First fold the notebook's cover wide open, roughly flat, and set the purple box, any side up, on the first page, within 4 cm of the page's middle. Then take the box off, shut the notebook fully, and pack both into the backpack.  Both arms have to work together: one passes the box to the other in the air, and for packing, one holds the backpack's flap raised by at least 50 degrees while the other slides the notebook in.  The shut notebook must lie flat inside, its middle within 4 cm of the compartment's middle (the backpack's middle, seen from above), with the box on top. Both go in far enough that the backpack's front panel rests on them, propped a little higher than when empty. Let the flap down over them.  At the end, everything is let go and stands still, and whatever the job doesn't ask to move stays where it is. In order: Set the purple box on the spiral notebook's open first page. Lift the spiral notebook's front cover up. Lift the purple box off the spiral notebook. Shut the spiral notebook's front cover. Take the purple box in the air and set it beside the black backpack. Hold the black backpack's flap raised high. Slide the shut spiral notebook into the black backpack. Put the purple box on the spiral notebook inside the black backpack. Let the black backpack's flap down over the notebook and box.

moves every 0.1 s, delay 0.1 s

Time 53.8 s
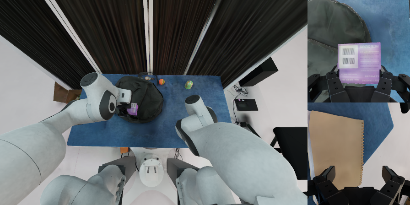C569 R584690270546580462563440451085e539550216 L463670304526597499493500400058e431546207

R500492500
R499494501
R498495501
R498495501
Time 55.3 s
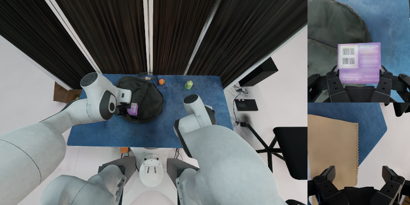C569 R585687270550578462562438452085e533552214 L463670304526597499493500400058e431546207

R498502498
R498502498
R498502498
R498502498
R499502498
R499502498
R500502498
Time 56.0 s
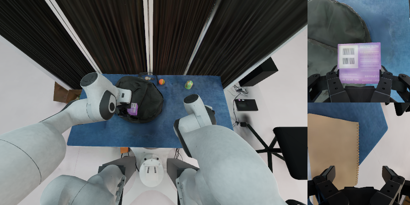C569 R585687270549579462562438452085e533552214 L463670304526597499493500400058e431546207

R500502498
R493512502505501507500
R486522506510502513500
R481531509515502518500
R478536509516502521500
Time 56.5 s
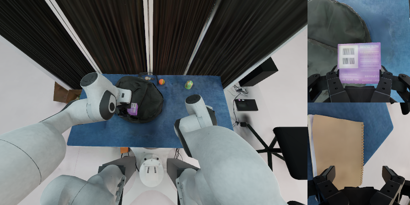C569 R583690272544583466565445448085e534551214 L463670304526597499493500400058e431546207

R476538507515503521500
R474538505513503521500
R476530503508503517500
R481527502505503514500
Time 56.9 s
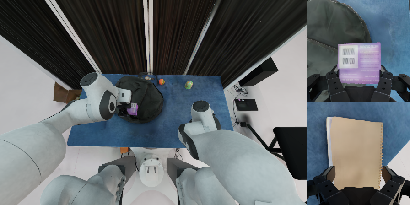C569 R579699274529594480572465441085e541550216 L463670304526597499493500400058e431546207

R485525503504503511500
R487522504504503509500
R485519505504503509500e594501512
R483512508504503510500
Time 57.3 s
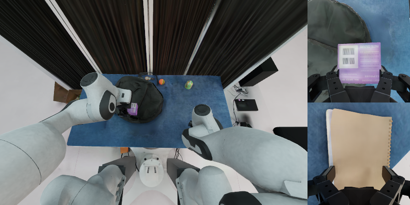C569 R579703273528594481573466441085e551549220 L463670304526597499493500400058e431546207

R482508509503503510500
R486505507502503508500
R491503506502502504500
R496502504502501502500
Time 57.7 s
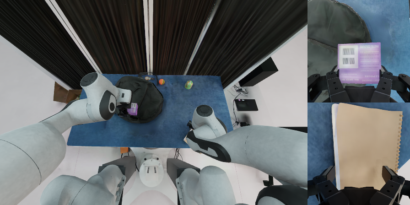C569 R576706274521596482574472439085e564549221 L463670304526597499493500400058e431546207

R499501502
R501501500502501502500
R502500498502501502500
R504500497e515500493
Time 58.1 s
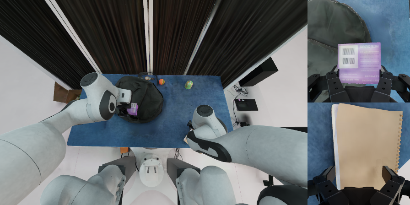C569 R576706273521596482574472438085e564549221 L463670304526597499493500400058e431546207

R507499496e524500491
R507499496e535501488
R503499496e545502485
R499500496e547502486
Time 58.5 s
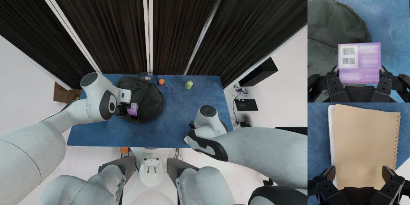C569 R579705273520596482573473438085e561549220 L463670304526597499493500400058e431546207

R499501496e548502488
R499502495e548503489
R498502494e547503490
R498503494e546503491
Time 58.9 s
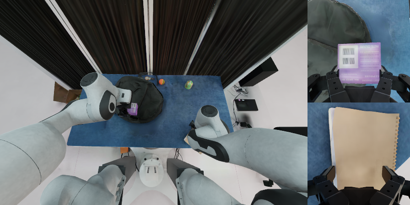C569 R579704273519597483573474437085e561549219 L463670304526597499493500400058e431546207

R499504494e545503492
R500504493e546503492
R501504493e546503493
R501504493e546503493
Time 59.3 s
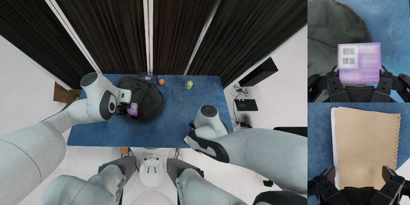C569 R579704273519597483573474437085e561549219 L463670304526597499493500400058e431546207

R501504493e546503493
R501504493e546503493
R501504493e546504493
R501504494e546504493
R501503495e546504493
R501502498e545504493
R502501499e545504493
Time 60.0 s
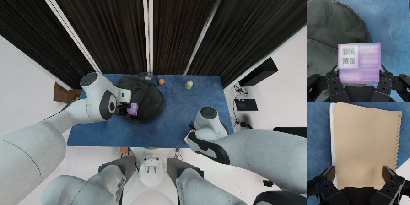C569 R578705272519597483575474439085e561548219 L463670304526597499493500400058e431546207

R502501499e545504493
R502501499e545504493
R502501499e545504493
R502501499e545504493
R502501499e545504493
R502501499e545504493
R502501499e545504493
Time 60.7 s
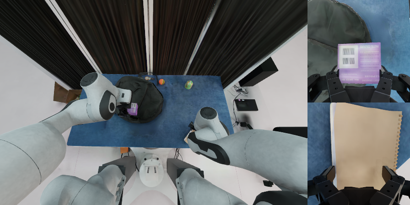C569 R578705272520597484575474439085e561548219 L463670304526597499493500400058e431546207

R502501499e545504493
R502501499e545504493
R502501499e545504493
R503499499
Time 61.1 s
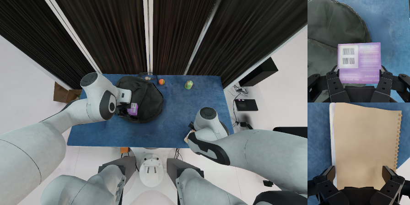C569 R578705272520597484574474438085e561548219 L463670304526597499493500400058e431546207

R505498498
R506497497
R506495496
R507494496
R507492496
R507491495
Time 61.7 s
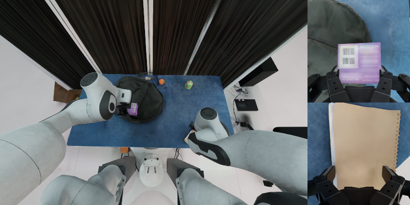C569 R579705271520597484574474438085e561548218 L463670304526597499493500400058e431546207

R507491495
R506492495e487498490
R505494496e488498492
R503495497
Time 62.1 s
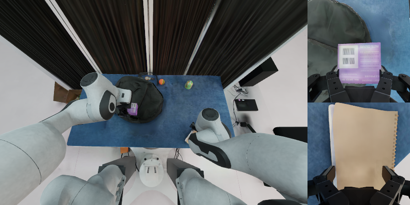C569 R580703271520597484573474436085e560548216 L463670304526597499493500400058e431546207

R499497498
R495497500498498502500
R493498501499497502500
R493497501499497501500
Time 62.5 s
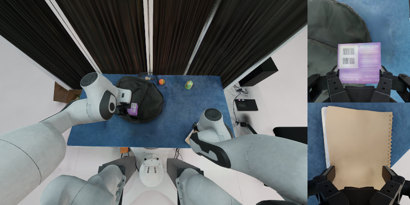C569 R582703270520597484572474435085e559548215 L463670304526597499493500400058e431546207

R493497501499497501500
R493497501499497501500
R493497502499497501500
R493497502499497501500
R493497502499497501500
R493497502499497501500
R493497502499497501500
R495497501
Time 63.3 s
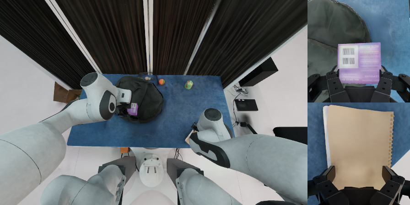C569 R582703270520597484573474436085e559548215 L463670304526597499493500400058e431546207

R498498500
hold
hold
hold
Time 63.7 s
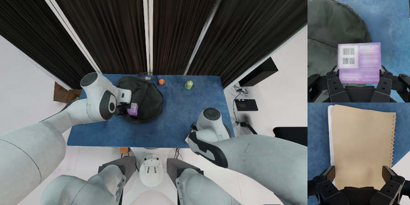C569 R581702270520597484574474438085e558548215 L463670304526597499493500400058e431546207

hold
hold
hold
hold
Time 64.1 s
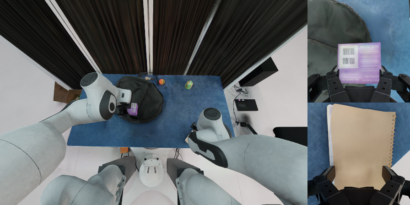C569 R581702270520597484574474438085e558548215 L463670304526597499493500400058e431546207

hold
R508493504501507498500
R516486508503515496500
R523483510504520494500
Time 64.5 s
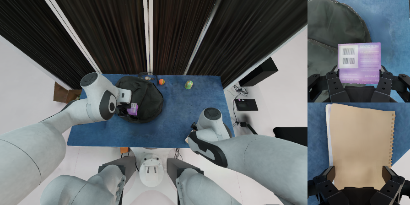C569 R582702270519597483571474434085e557547214 L463670304526597499493500400058e431546207

R526483512505523492500
R525488510506525491500e493500500
R523494507506525492500e498501506
R522499505505525492500
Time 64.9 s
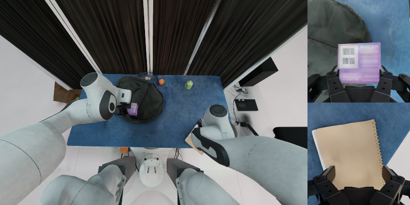C569 R588698272522596483554473420085e555547212 L463670304526597499493500400058e431546207

R522501504505525492500
R522502506506525492500
R521504507506524492500
R520505507505524492500
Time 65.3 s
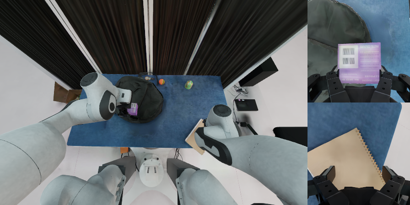C569 R595697271525595482529474408085e555547213 L463670304526597499493500400058e431546207

R519507508505524493500
R518509508505524494500
R517511507505524494500
R515512503505524494500
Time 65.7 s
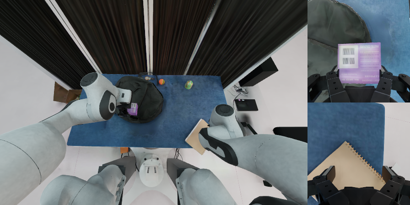C569 R601696270529593480503478402085e557548214 L463670304526597499493500400058e431546207

R514513500505524494500
R512513495506524494500
R511513491506523494500
R510514488506523494500
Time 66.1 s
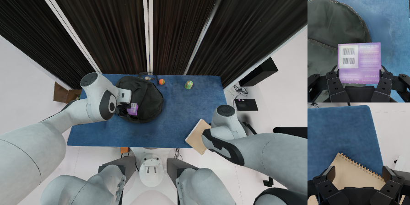C569 R605698267531592477477484404085e561548216 L463670304526597499493500400058e431546207

R509514484506524494500
R508514483505523494500
R507514485505520495500
R506513488504516496500
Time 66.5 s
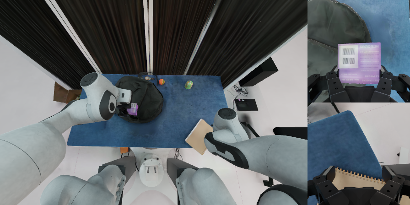C569 R608699262532591474454491412085e562548216 L463670304526597499493500400058e431546207

R504511494503511497500
R503511496503509498500
R503511497503509498500
R503511495503510498500
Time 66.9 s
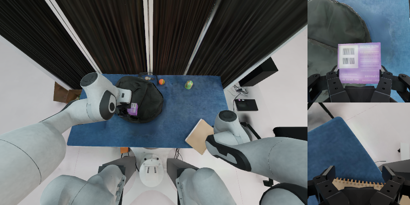C569 R609700259532591473443495418085e563548216 L463670304526597499493500400058e431546207

R503511494503510498500
R503511494503510498500
R503511497503507499500
R502510500502504500500
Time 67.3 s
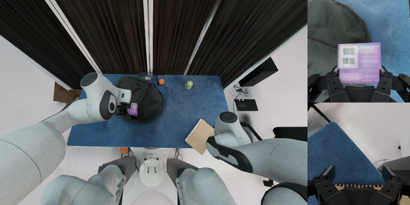C569 R610701256532590471436499424085e564548216 L463670304526597499493500400058e431546207

R501510502
R500509503
R500509503
R500509504
R500509504
R500509504
R500509504
R500509504
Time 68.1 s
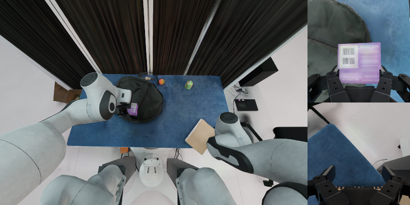C569 R611701255532590471434499425085e565548216 L463670304526597499493500400058e431546207

R499509504
R499507506
R500504506
R501501506
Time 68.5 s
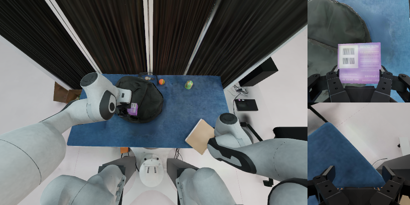C569 R610703255531591471433499426085e567549217 L463670304526597499493500400058e431546207

R501500505
R501499505
R501499504
R501499504
R501499504
R501499504
R501499504
R501499504
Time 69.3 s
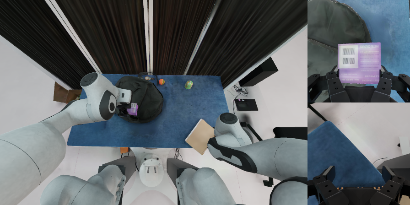C569 R610704255530591471433499426085e568549217 L463670304526597499493500400058e431546207

R501499503
R500499502
R500500501
hold
Re500500500
Re500500500
Re500500501
Re500500501
R500501500e500500501
Re500500501
R499501499e500500502
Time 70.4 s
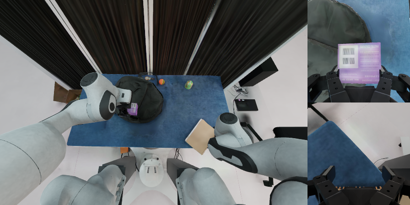C569 R611703256531591472434500425085e568549217 L463670304526597499493500400058e431546207

R499502499e501501502
R498502499e501501502
R498502498499500500500e501501503
R497503498e501501503
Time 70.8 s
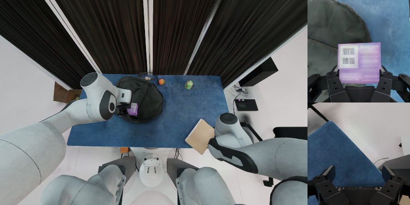C569 R611704256531591472433500425085e569549217 L463670304526597499493500400058e431546207

R497502498e501501503
R498502498e501501502
R498502498e501501502
R498502497e501501502
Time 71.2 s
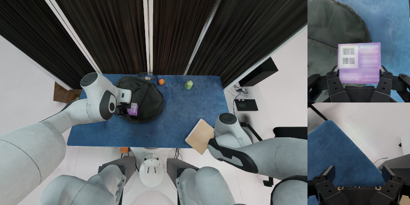C569 R610704256531591472434500425085e569549218 L463670304526597499493500400058e431546207

R498502498499500501500e501501502
R498502498e501500501
R498501498e501500501
R498501499e501500501
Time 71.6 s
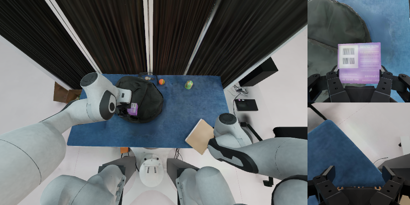C569 R610704256531591472433499425085e569549218 L463670304526597499493500400058e431546207

R498501499e501500500
R498500499e501500500
R498500500e501500499
Re501500499
R499499500e501500499
R499499501e501500498
R499499501e501500498
R499498501e500499497
R498498501e500499497
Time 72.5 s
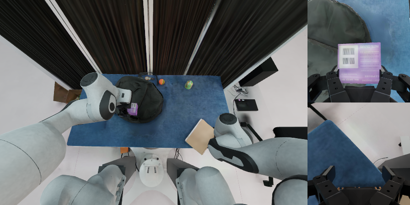C569 R610704256531591472433500426085e570549218 L463670304526597499493500400058e431546207

R498498502500499500500e500499497
R498497502e499499497
R499497502e499499497
R499497502e499499497
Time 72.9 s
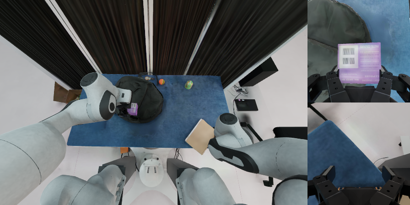C569 R611704256531591472433500426085e570549218 L463670304526597499493500400058e431546207

R499497502e498499497
R499496502e498499497
R499496502e498499497
R499496502e498499497
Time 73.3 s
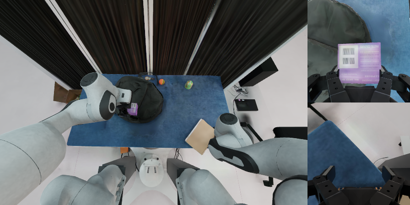C569 R611704256531591472433500426085e570549218 L463670304526597499493500400058e431546207

R499496502e498499497
R499496502e497499497
R500496502
R500496502
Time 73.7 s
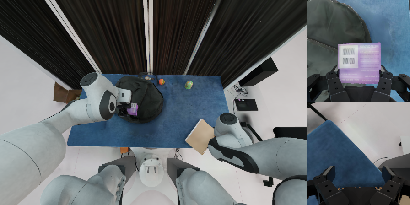C569 R611704256531591472433500426085e570549218 L463670304526597499493500400058e431546207

R500496501
R500496500
R501497500
R501497500
R501497500
R501497500
R501497500
R501497499
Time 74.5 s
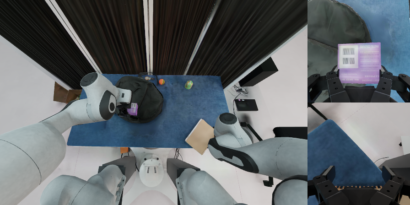C569 R610704256531591472434500425085e570549218 L463670304526597499493500400058e431546207

R501497499
R501497498
R502497497
R502497497
R502497497
R502497497
R502497497
R502497497
R501497497
R501497497
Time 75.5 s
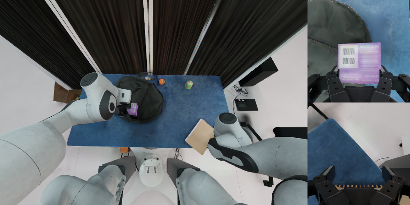C569 R610704257531591473435500424085e569549218 L463670304526597499493500400058e431546207

R501498498
R500498498
R500499497
R500499497
R500499497
R497506494
R493514491
R491519490
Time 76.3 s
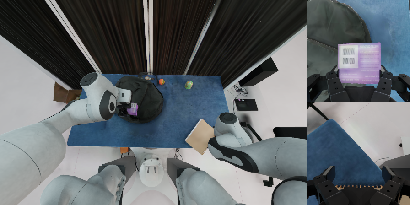C569 R610704257531591472434500425085e569549218 L463670304526597499493500400058e431546207

R491524491
R492524494
R493523498
R495519501
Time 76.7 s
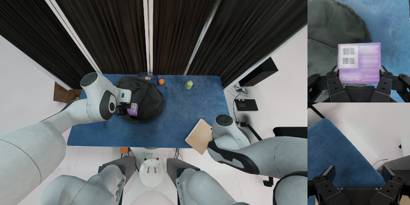C569 R608707254532590471435499424085e572550219 L463670304526597499493500400058e431546207

R497515503e525508508
R497512506e523507506
R494511510
R488510517
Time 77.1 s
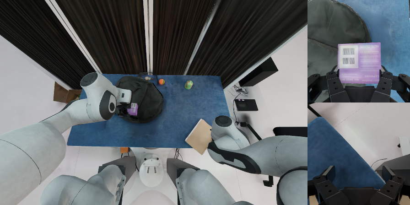C569 R608709253531590470433499426085e574550221 L463670304526597499493500400058e431546207

R482509523
R477509529
R473509533
R470509536
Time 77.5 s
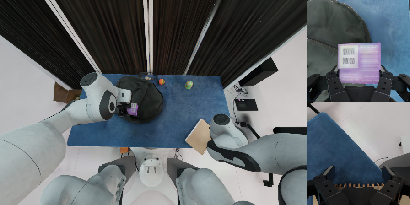C569 R607709257532590471434500425085e575551221 L463670304526597499493500400058e431546207

R468509538501499501500e521511518
R466509540e523512519
R464509542501499502500
R464510543502498504500
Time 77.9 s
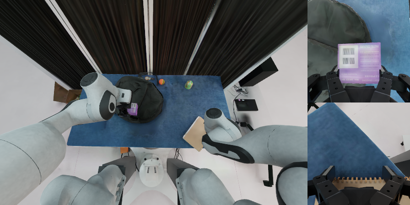C569 R601709265535589471435501424085e576552225 L463670304526597499493500400058e431546207

R465510544502497504500
R465510544502494504500
R462510545501492504500
R461510546501488504500
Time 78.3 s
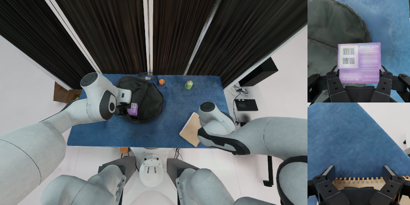C569 R595709275537589473440501420085e579554229 L463670304526597499493500400058e431546207

R462509544501486504500
R469509535502488504500
R473509531502488504500e521514515
R476508528502487503500e521514514
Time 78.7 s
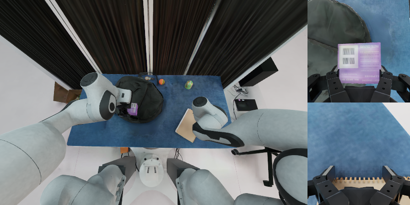C569 R590709283538589476448500415085e580556233 L463670304526597499493500400058e431546207

R477508528502487503500
R479508525502490504500
R480508523502491504500
R481508522503492504500
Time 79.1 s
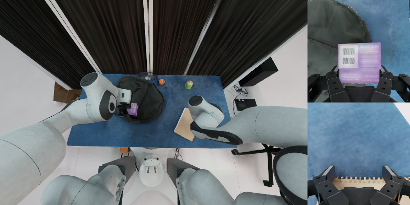C569 R587709287541589479455499410085e582558235 L463670304526597499493500400058e431546207

R480508522503492504500
R479508522503491504500
R478507522502491503500
R478507522502491503500
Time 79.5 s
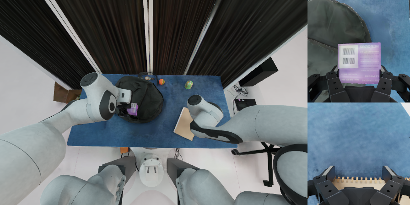C569 R586709289541589481460499408085e582558236 L463670304526597499493500400058e431546207

R479507519503492503500
R481507517503494503500
R483507515503495503500
R483507514503496503500
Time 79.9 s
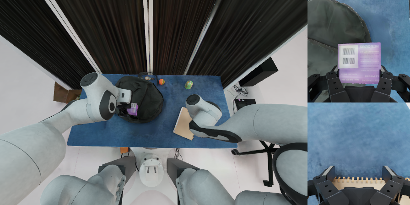C569 R585709291542589482463499407085e583559236 L463670304526597499493500400058e431546207

R483507514503496503500
R483507514503496503500
R483507514503496503500
R483507514503496503500
R484507512502498503500
R488506508502500503500
